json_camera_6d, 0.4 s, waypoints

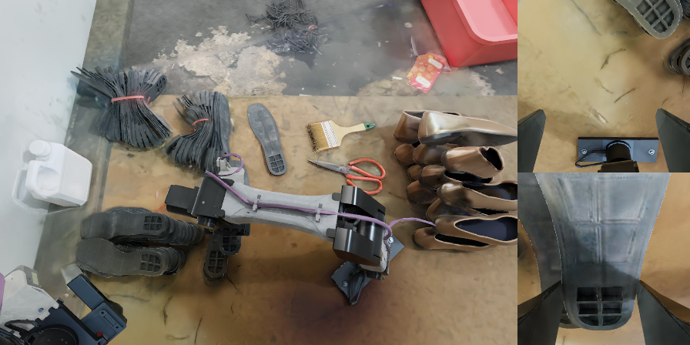R -71 142 732, 5 20 98, 100 4 -6, 57. L -271 250 468, -29 -3 96, 76 -62 21, 87. Camera 821, 0 -33 -95
{"right": {"position": [-0.071, 0.142, 0.732], "rotation": [0.053, -0.979, 0.197, 0.997, 0.041, -0.061], "gripper": 0.057}, "left": {"position": [-0.271, 0.250, 0.468], "rotation": [-0.584, -0.786, -0.204, 0.758, -0.618, 0.209], "gripper": 0.087}}

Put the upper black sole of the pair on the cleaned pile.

{"right": {"position": [-0.110, 0.180, 0.708], "rotation": [0.067, -0.971, 0.228, 0.998, 0.061, -0.029], "gripper": 0.016}, "left": {"position": [-0.271, 0.250, 0.468], "rotation": [-0.584, -0.786, -0.204, 0.758, -0.618, 0.209], "gripper": 0.087}}
